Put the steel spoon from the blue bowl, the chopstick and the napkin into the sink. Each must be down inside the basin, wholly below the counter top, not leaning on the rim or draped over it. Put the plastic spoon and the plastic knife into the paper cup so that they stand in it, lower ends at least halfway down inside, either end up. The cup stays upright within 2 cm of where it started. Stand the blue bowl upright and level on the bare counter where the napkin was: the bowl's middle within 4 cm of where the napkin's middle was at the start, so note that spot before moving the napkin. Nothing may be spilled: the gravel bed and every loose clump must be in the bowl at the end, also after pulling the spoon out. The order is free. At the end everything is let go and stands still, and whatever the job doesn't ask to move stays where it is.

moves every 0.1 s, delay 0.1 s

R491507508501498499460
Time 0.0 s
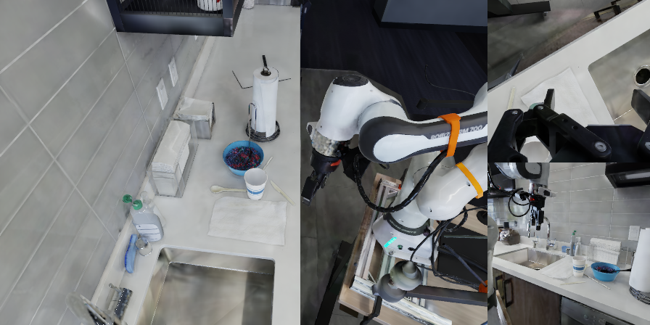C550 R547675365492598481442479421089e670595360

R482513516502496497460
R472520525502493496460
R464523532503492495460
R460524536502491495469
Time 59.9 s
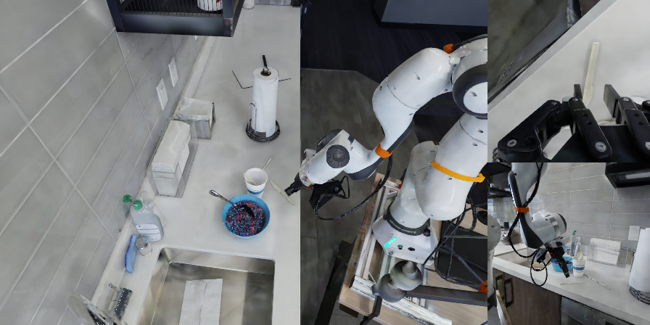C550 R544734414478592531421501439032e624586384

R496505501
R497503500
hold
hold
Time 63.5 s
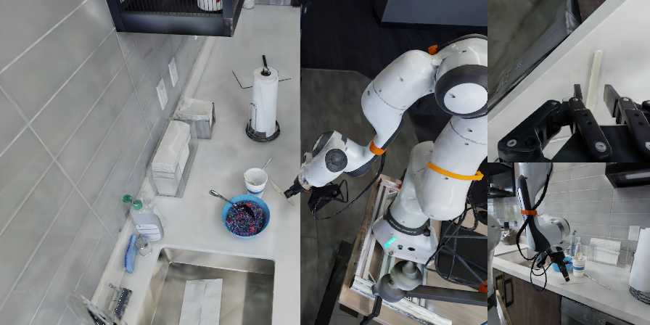C550 R544740414478592531419500441032e617588386

R493516501
R493516500
R493515499
R493515498
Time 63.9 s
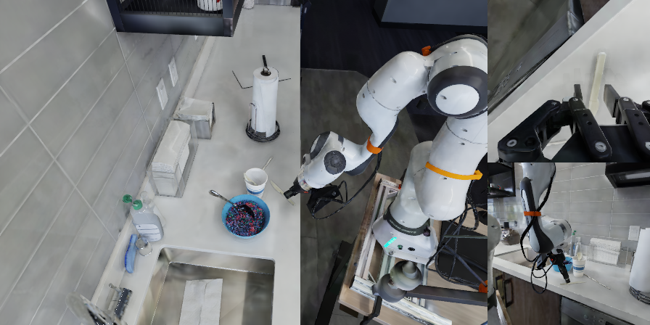C550 R544742415478592532419501441032e614589387

R493515497
R493515497
R493515496
R494515496
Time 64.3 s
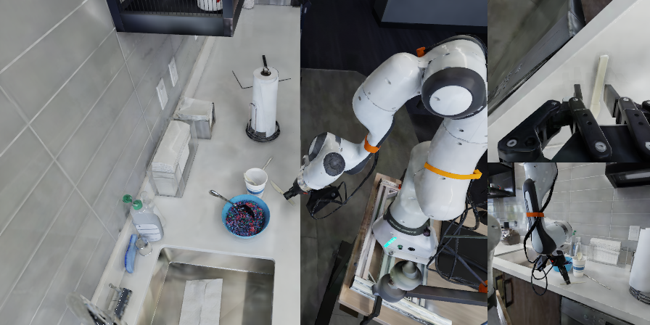C550 R544743415478592532419501442032e611590387

R494515496
R494515496
R494515496
R494513496
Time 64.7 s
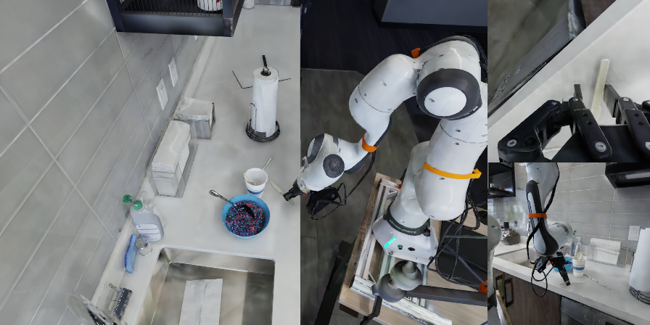C550 R544745415478592532419501442032e609590388

R494511497
R494510497
R494509497
R495509496
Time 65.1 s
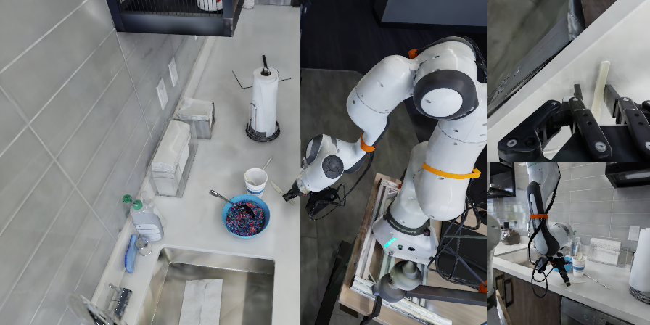C550 R544746415478592533419501441032e608591388

R496508496
R500500500500500500500
R500500500
hold
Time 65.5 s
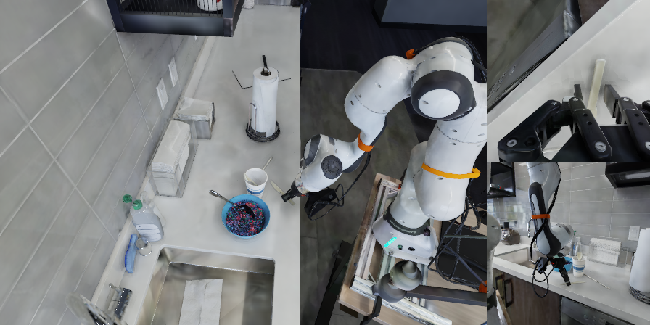C550 R542746415477592532420501441032e607591388

hold
R501500500500500500468
R501500500500500500468
R501500500500500500470
R502500501500500500480
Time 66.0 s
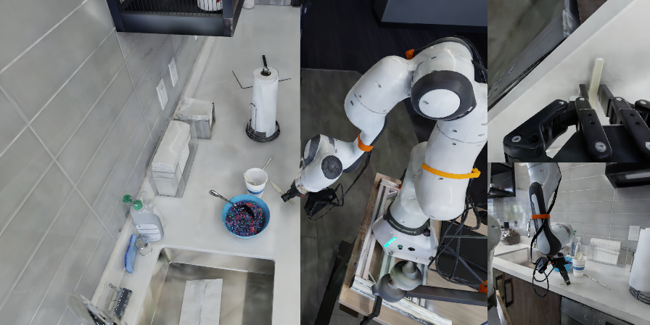C550 R542746415477592532420500440015e607591388

R502500501500501500489
R502500501500500500491
R502500501500500500491
R502500500500500500491
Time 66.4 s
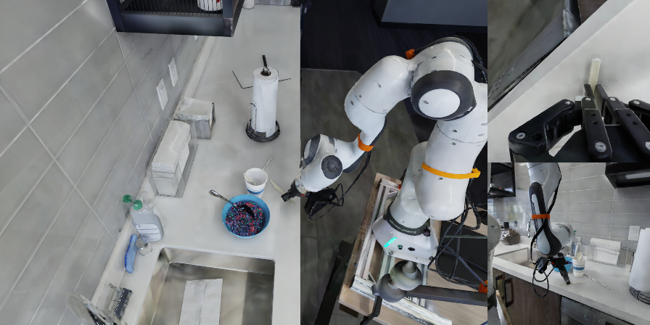C550 R542746415477592532419500441009e607591388

hold
hold
hold
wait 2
R501491500
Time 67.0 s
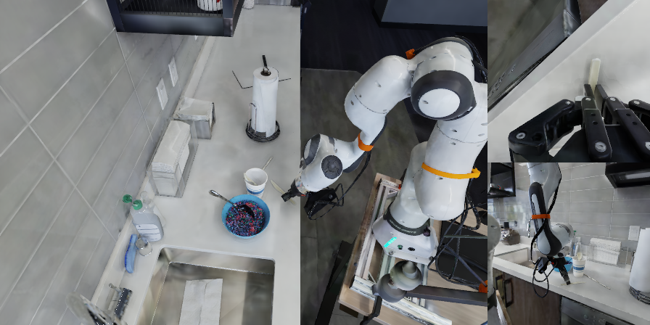C550 R542746415477592532420500441009e608591388

R501483500500500499491
R500466503498497493491
R499450506496494488491
R499440511495490483491e573482483
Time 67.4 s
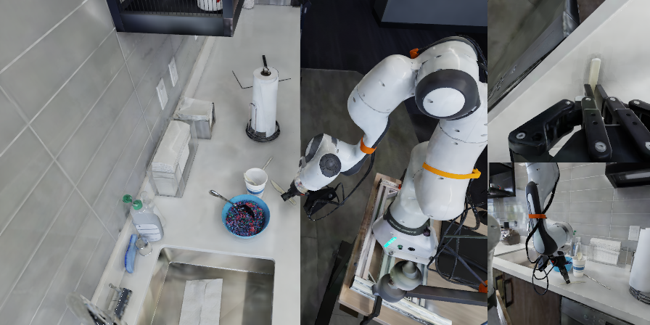C550 R541743414480593531419502441009e611590387

R501433513493487479491e575484484
R503429512490484475491e571487487
R505426507486482472491e561490491
R505425501481480470491e549494495
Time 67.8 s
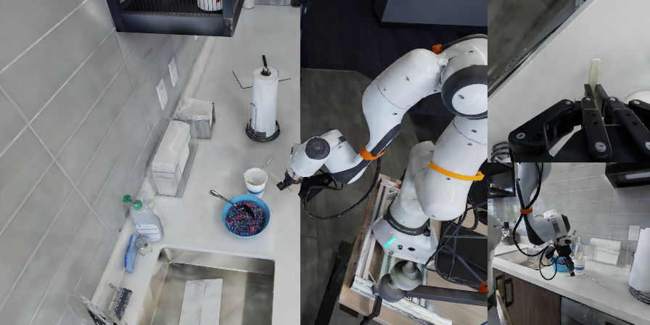C550 R540732421490594532422512439009e621587385

R502424497478479470491e532497499
R497425495476479471491e513499502
R491429495477480474491
R486438499479482478491
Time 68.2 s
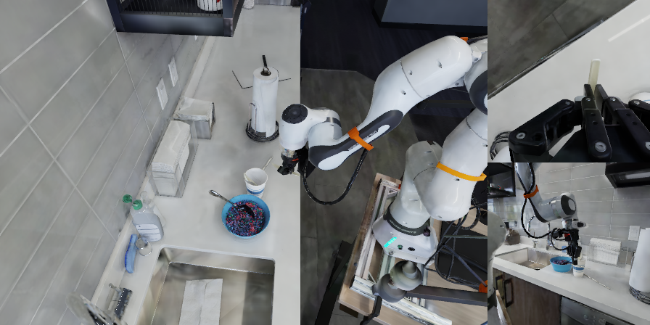C550 R543711423517597516439523424009e630586383

R484449502481484480491
R481458504482486480491
R477462506482487479491
R468471505481487480491
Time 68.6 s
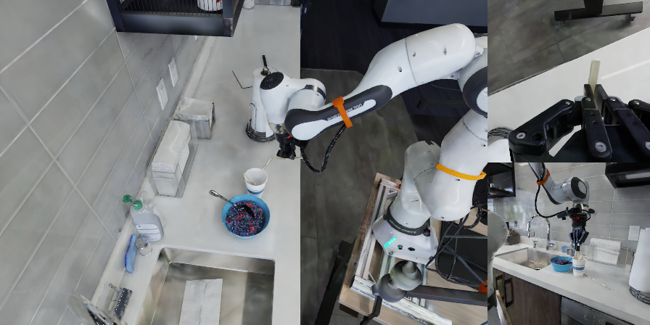C550 R543695425534594504453520414009e623587384

R459478504481487480491
R452489497481488481491
R450496492483489483491
R453501489484491486491
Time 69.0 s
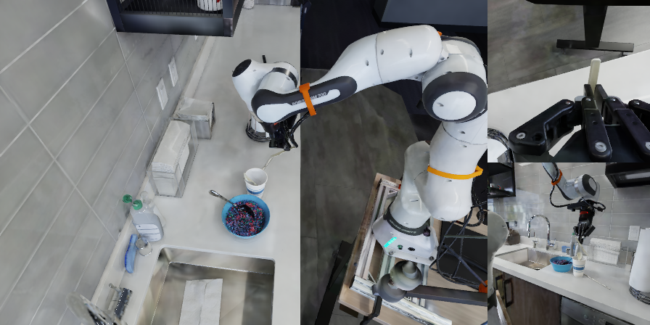C550 R535689426551586494466514407009e606592385

R459503487486492489491
R465501486488494492491
R470499486489495494491
R474497486490496496491
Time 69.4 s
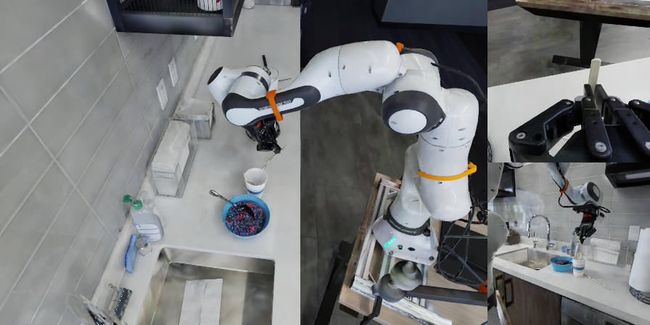C550 R529690425560579490471509405009e591599386

R476497486491496497491
R478497486492496497491
R479498485492496497491
R479499484492496497491
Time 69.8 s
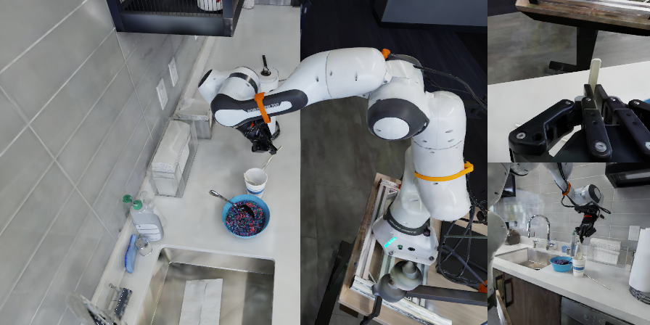C550 R526690423564576488474506404009e585603386

R481500486492497499491
R483500488494498500491
R486500490494498501491
R488499490495498501491
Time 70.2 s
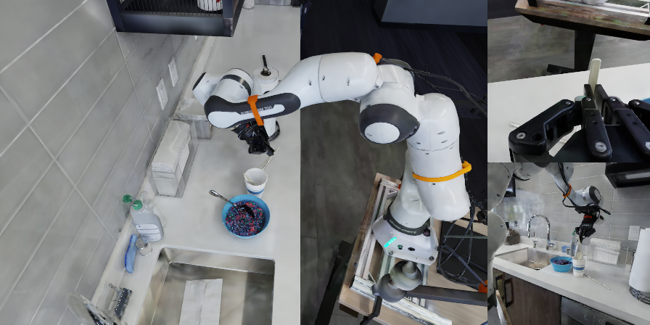C550 R523690422566574487475505403009e582606387

R489498490495498501491
R489499489495498501491
R491499491496499501491
R494500494
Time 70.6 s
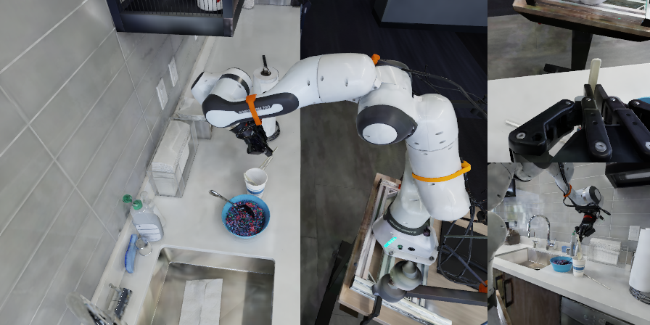C550 R521689420565574485476501403009e581607387

R497501498
hold
hold
hold
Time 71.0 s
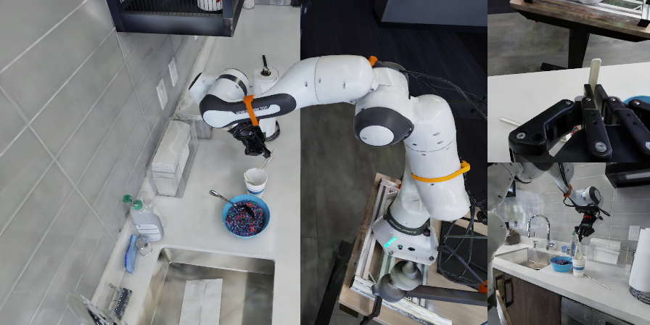C550 R520690419565574484477500403009e580608387

hold
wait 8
R500507499
R499516499
R498529500
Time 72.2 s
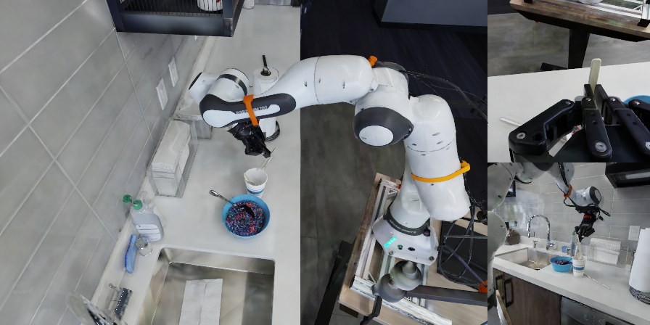C550 R521690419565574484476500403009e579608387

R497542501
R496537502
R496538502
R495535502
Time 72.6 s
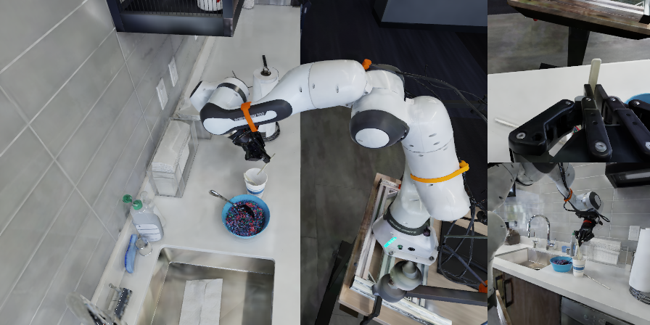C550 R521698419567573483476500403009e577610387

R494533501
R495526501
R495524501
R495522501
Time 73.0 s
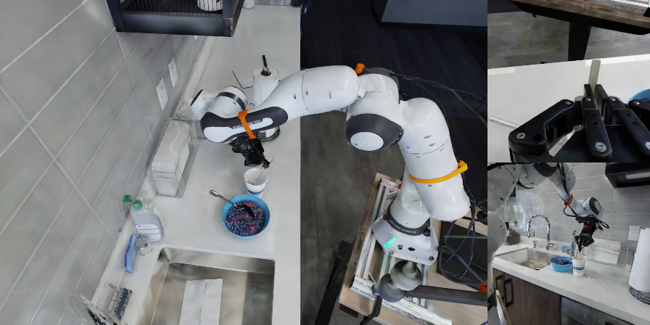C550 R520705420567573483476500403009e575612387

R495521501
R495520501
R495519500
R496519500
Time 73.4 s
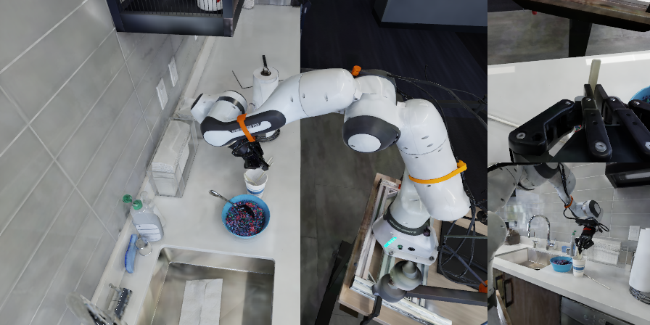C550 R520709420567573483476500403009e574614387

R496519500
R496518501
R496515501
R496512501
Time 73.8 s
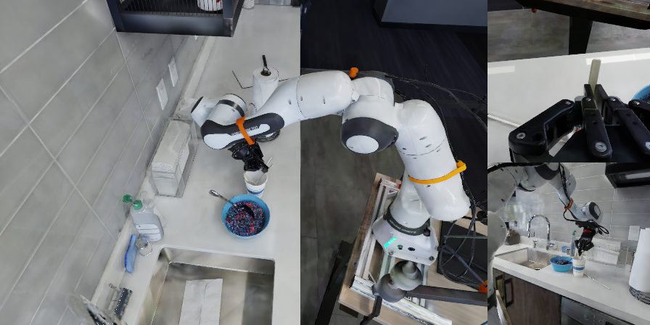C550 R520711420567573484476500403009e574614387

R496510500
R496508500
R497507500
R499505500
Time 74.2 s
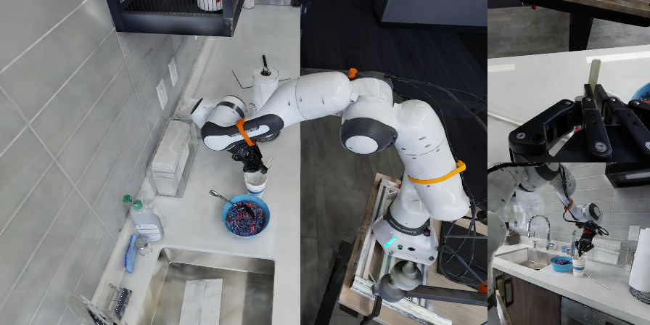C550 R519713420566574484476500403009e573615387

R500503501
hold
hold
R500499500501500500518
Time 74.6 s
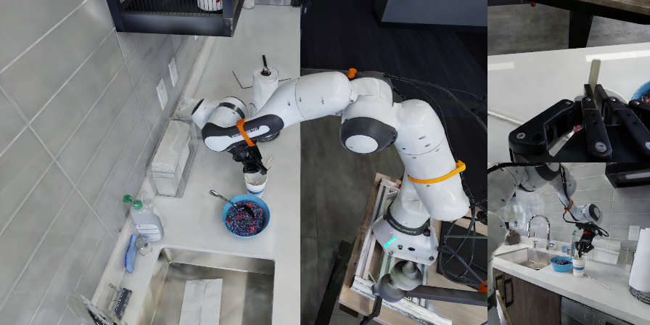C550 R519714420565574484476499403009e573615388

R500499500501500500518
R500499500500500500518
R500498500500500500509
hold
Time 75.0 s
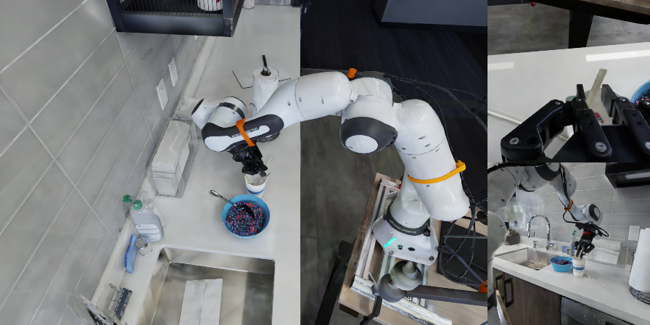C550 R519714420565574484476499403027e573615388

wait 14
R496493501
R491486503
R484478508499497502500
R480474513497494504500
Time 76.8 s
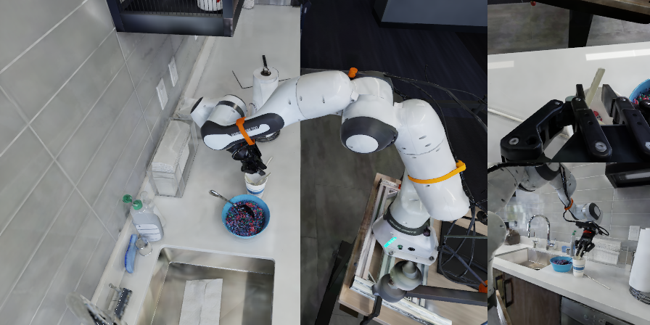C550 R517711420564575484476499403027e574614388

R485483518494489508506
R492494522491484511506
R500505523490481513505
R504511524490479515500
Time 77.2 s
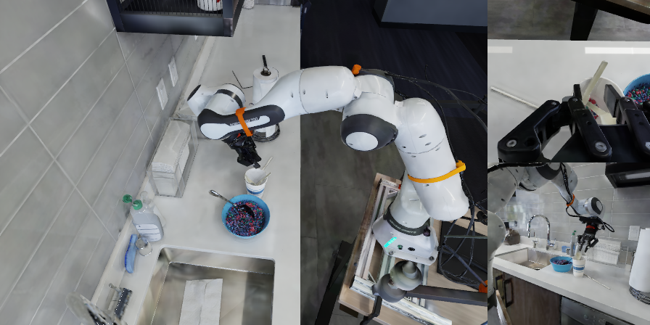C550 R512706426558580486488491401033e575613390

R508514521490478516500
R511514519491478517500
R512513517492477517500
R513513517492477517500
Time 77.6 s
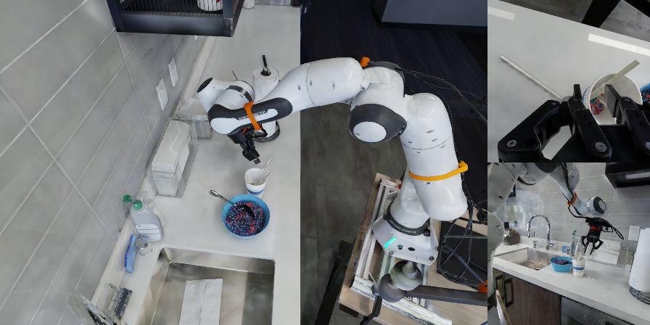C550 R512710433549587488508482402033e580609391

R513513516493476517500
R512514515494475517500
R512515515495475516500
R511516513496475516500
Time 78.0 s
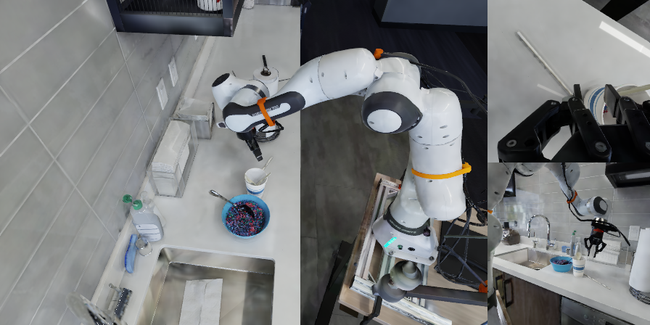C550 R514714439534593491535479409033e587603392

R511517512497475516500
R510518512498474516500
R510519510498474516500
R509520508499474516500
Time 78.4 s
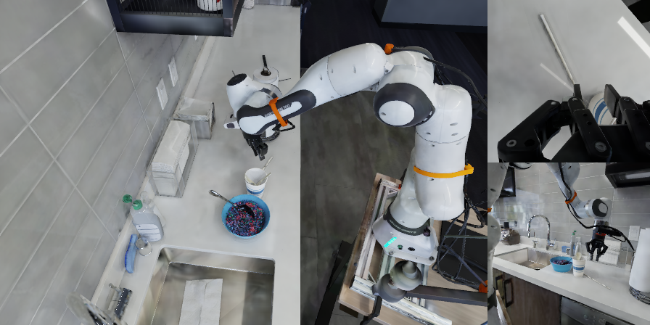C550 R515719444521598495559483421033e593599393

R508523505500474515500
R506526502500474515500
R505527499500479513500
R504525498500485510500
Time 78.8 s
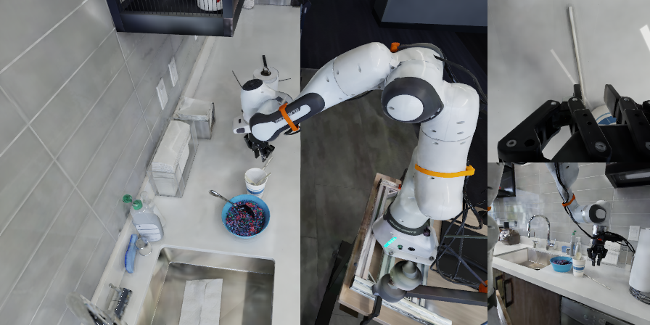C550 R516726446509600500578493438033e596597393

R504521498500490507500
R502517499500493506500
R501515500499494505500
R500514501499495504500
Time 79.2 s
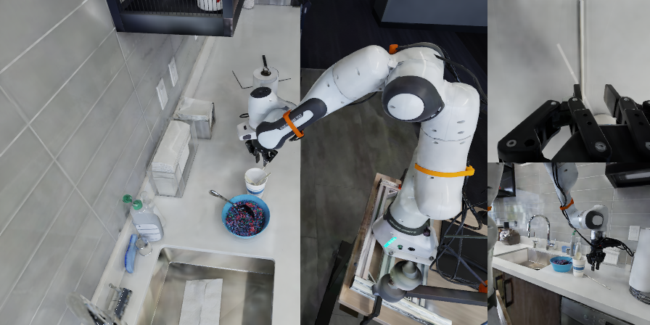C550 R517731445504600501583497444033e596597394

R500514502499496504500
R499515502500496504500
R499517502500496504500
R499515502500497503500
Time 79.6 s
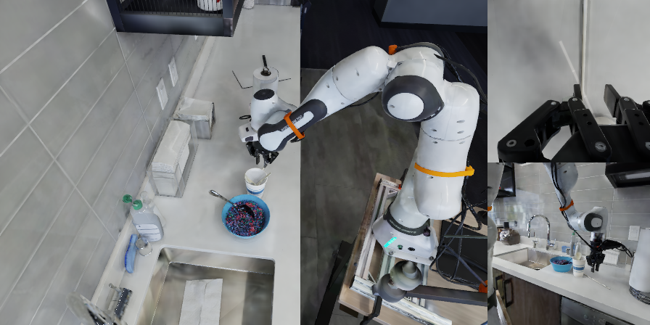C550 R517733445502600501585499447033e596597394

R499512502500498502500
R499509503
R499508503
R499507503
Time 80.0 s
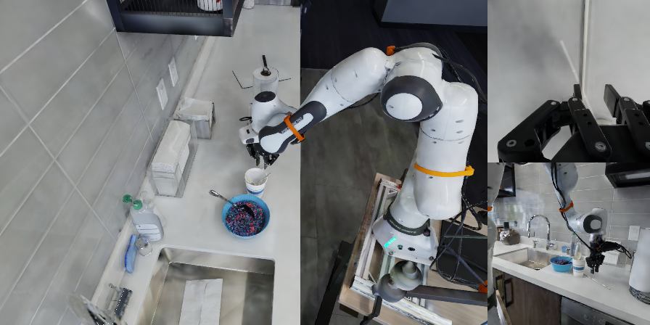C550 R517734445501600501585499448033e596598394

R499507503
R499507502
R499505502
R499503501
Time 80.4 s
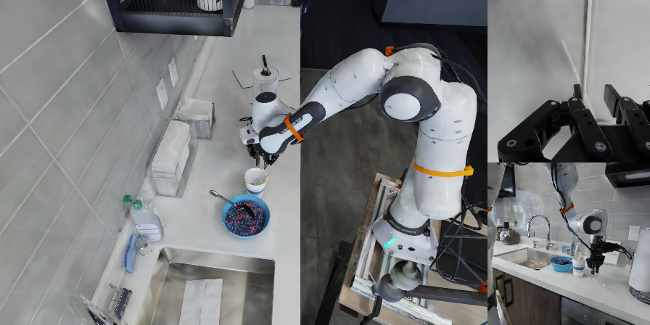C550 R517736446500600501586500448033e595598395

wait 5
R499501500
R498503500
R498506500499499500500
R497509501
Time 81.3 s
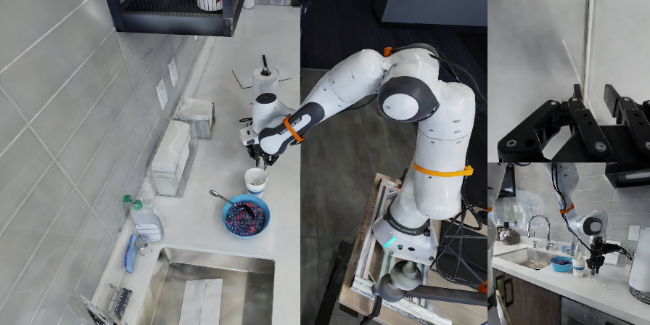C550 R517736446500600500586500448033e595598395

R497509502
R497510503
R496511503
R496510502
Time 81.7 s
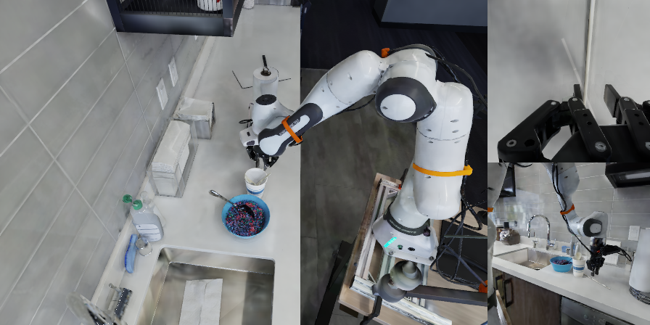C550 R517739446500600500586500449033e593599396

R496510502
R496511502
R496510502
R497510502
